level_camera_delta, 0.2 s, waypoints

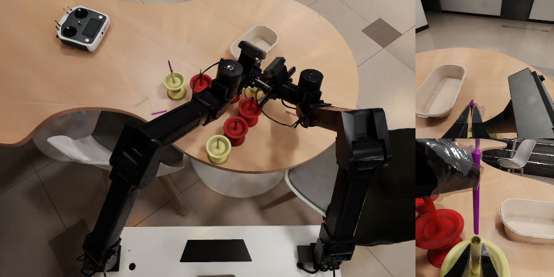R 155 802 577, -71 26 66, 68 -1 74, 9. L 142 723 573, 61 25 75, 78 0 -63, 3. Camera 902, -1 91 41, 100 1 0

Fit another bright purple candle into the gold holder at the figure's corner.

R500499500500500501491 L500503499499499500497
